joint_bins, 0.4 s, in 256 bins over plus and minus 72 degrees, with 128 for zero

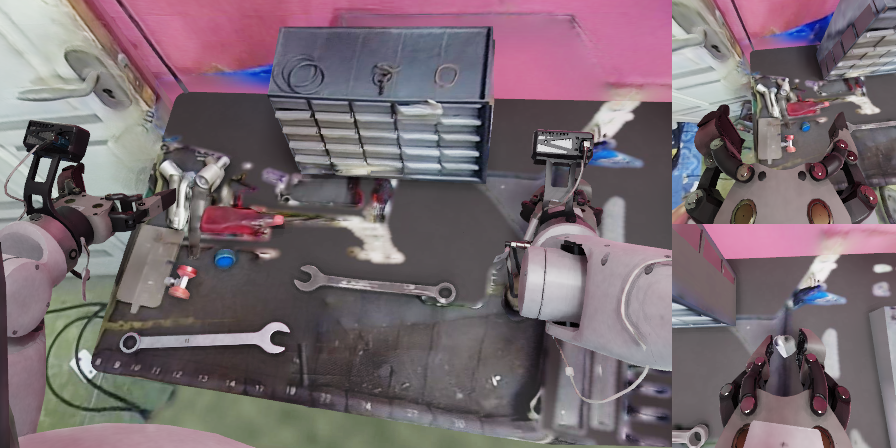R joints 3 -41 -45 -93 37 33 -25, 524 -314 53, 78 -6 -62, -7 -100 0, 33. L joints 90 -84 -93 -127 77 -6 -65, 450 243 203, 79 -13 -59, -14 -99 2, 121. Camera 103 -191 871, 40 20 -89, 11 -98 -18

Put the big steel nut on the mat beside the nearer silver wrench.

118 126 138 116 131 144 118 0 128 128 128 128 128 128 128 255
